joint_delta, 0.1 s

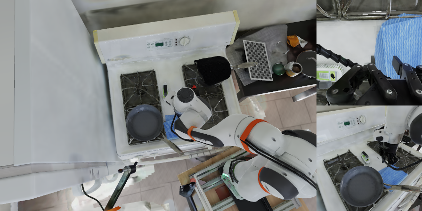R joints 21 -2 2 -144 0 141 -51, 423 174 71, -2 0 -100, -95 30 2, 41. Camera 239 383 1248, 23 -10 -97, -41 -91 0

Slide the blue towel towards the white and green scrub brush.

R499551500487492573520499
